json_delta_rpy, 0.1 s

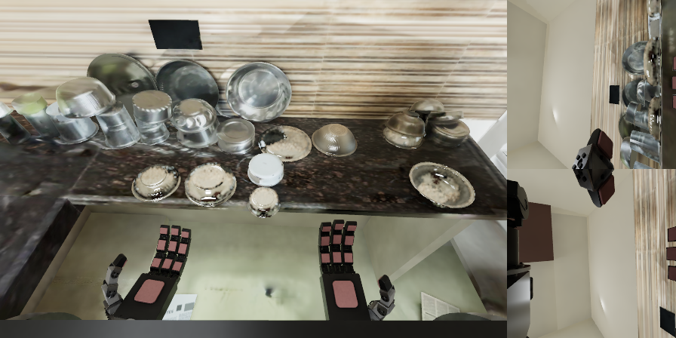R 328 -287 62, 53 -75 40, 65 66 38, 110, tips -34 85 168, 48 203 221, 45 230 197, 44 249 165. L 376 318 50, 72 68 13, -69 72 1, 117, tips -33 -91 164, 57 -218 211, 52 -243 185, 48 -261 153. Base. Camera 110 1 685, 66 1 -75, 0 -100 -1

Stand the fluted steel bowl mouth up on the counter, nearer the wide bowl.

{"base": {"forward": 0.3, "left": 5.0, "turn_left": 0.0}}
